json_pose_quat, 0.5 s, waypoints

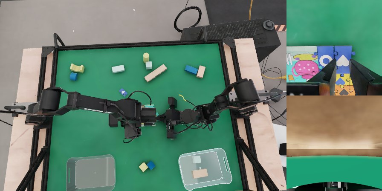R -25 -73 10, 11 90 -43, -99 12 0, 0. L -35 45 19, 0 0 -100, 1 100 0, 16. Camera -204 -12 971, 29 0 -96, -5 -100 -1
{"right": {"position": [-0.025, -0.073, 0.010], "rotation": [0.400, -0.562, 0.631, 0.356], "gripper": 0.000}, "left": {"position": [-0.035, 0.045, 0.019], "rotation": [0.001, 0.005, 1.000, 0.002], "gripper": 0.016}}

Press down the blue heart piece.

{"right": {"position": [-0.025, -0.077, 0.004], "rotation": [0.394, -0.568, 0.634, 0.347]}, "left": {"position": [-0.034, 0.046, 0.012], "gripper": 0.000}}
